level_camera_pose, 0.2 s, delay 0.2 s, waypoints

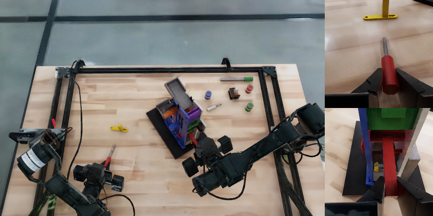R 117 938 291, -41 59 69, 85 -1 52, 12. L -226 1016 242, 21 51 83, 97 0 -24, 14. Camera 1041, -1 90 43, 100 1 0
R529735323459559569585499552012 L443754311521551583597500476014

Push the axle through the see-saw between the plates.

R529736324458557571585499552000 L443754310520551584597499477000
